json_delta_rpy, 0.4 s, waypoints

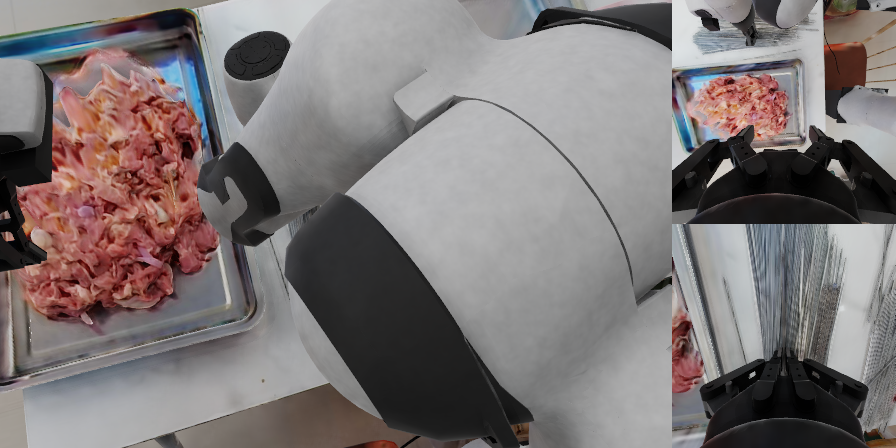R 445 -33 35, -1 -9 -100, 8 -99 9, 4. L 329 231 312, 0 -2 -100, -100 -3 0, 85. Camera 59 -33 845, 38 -5 -92, -13 -99 -1

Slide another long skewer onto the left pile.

{"right": {"position": {"x": 0.0, "y": -0.9, "z": 1.4}, "rotation": {"roll": 0.1, "pitch": 0.0, "yaw": 0.0}, "grip": 0.23}}
